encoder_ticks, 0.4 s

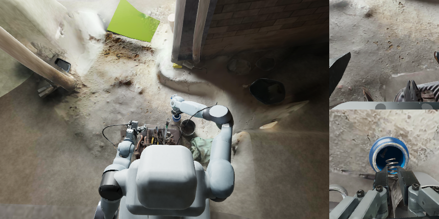R joints 8 77 -88 60 136 -36 40, 513 -79 113, 7 -5 -100, 26 -96 7, 13. L joints 93 -75 -28 -115 -10 30 1, 411 214 231, 79 -11 -60, -15 -99 -1, 101. Camera 27 7 1533, 35 1 -94, 4 -100 0
2137,2919,1047,2733,3599,1642,2500,13,3104,1193,1728,741,1932,2391,2059,101

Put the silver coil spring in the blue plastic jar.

2149,2929,1017,2730,3617,1654,2487,0,3104,1193,1728,741,1932,2391,2059,101
